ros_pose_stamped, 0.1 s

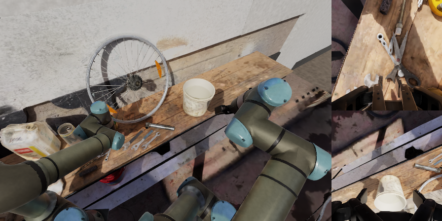R 370 -357 420, 48 -1 -88, -1 100 -2, 87. L 439 237 81, -1 1 -100, 64 77 0, 28. Camera -71 -55 980, 63 -3 -77, -4 -100 1
right_pose: {position: {x: 0.3698, y: -0.3570, z: 0.4202}, orientation: {x: -0.009, y: 0.969, z: -0.006, w: 0.248}}
right_gripper: {position: 0.0872}
left_pose: {position: {x: 0.4387, y: 0.2369, z: 0.0806}, orientation: {x: -0.343, y: -0.939, z: -0.002, w: 0.004}}
left_gripper: {position: 0.0276}

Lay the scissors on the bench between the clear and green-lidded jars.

right_gripper: {position: 0.0873}
left_pose: {position: {x: 0.4275, y: 0.2776, z: 0.0727}, orientation: {x: -0.338, y: -0.941, z: -0.002, w: 0.004}}
left_gripper: {position: 0.0278}
